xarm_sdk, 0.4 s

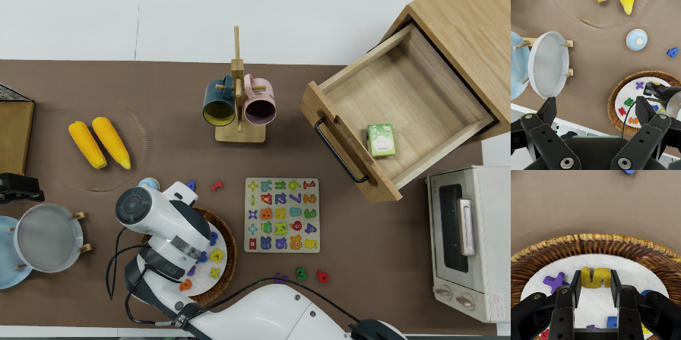R 436 193 35, -16 -2 -99, 15 -99 -1, 36. L 489 418 355, -10 1 -100, 35 -94 -4, 87. Camera 481 -15 859, 15 0 -99, 1 -100 0
right.set_servo_cartesian([436.3, 192.6, 34.8, -179.7, 9.4, 8.8])
right.set_gripper_position(353)
left.set_servo_cartesian([488.7, 417.6, 354.6, -177.7, 5.2, 20.7])
left.set_gripper_position(844)

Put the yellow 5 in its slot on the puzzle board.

right.set_servo_cartesian([423.8, 115.3, 85.8, -179.9, 10.1, 6.2])
right.set_gripper_position(0)
left.set_gripper_position(850)
